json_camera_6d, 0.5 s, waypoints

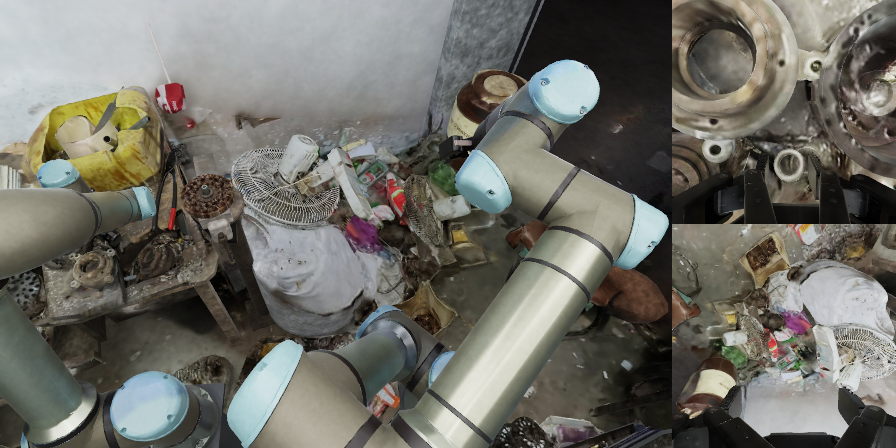R 261 -129 796, -5 9 99, -100 4 -5, 88. L -651 48 1171, -11 51 85, -86 -47 17, 39. Camera 1002, 0 -56 -83
{"right": {"position": [0.261, -0.129, 0.796], "rotation": [0.042, 0.995, -0.093, -0.998, 0.037, -0.052], "gripper": 0.088}, "left": {"position": [-0.651, 0.048, 1.171], "rotation": [-0.493, 0.719, -0.490, -0.863, -0.474, 0.174], "gripper": 0.039}}

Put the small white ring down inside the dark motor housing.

{"right": {"position": [0.261, -0.129, 0.796], "rotation": [0.042, 0.995, -0.093, -0.998, 0.037, -0.052], "gripper": 0.088}, "left": {"position": [-0.651, 0.047, 1.169], "rotation": [-0.493, 0.719, -0.490, -0.863, -0.474, 0.174], "gripper": 0.000}}
